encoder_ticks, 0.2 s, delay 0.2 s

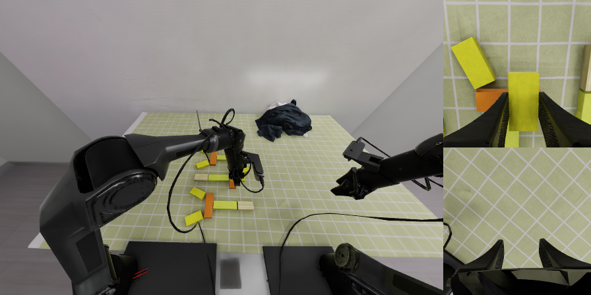R joints -34 72 -46 17 65 -81, 200 -368 116, 18 16 -97, 64 -77 -1, 45. L joints -45 117 -89 -11 59 49, 275 -43 53, -1 -17 -99, -100 2 1, 29. Camera 16 28 504, 68 -1 -73, -1 -100 1
1656,2867,1528,2238,2783,1124,45,1537,3383,1032,1923,2723,2603,29

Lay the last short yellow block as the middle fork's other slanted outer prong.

1656,2867,1528,2238,2783,1124,46,1517,3401,1016,1884,2733,2732,0
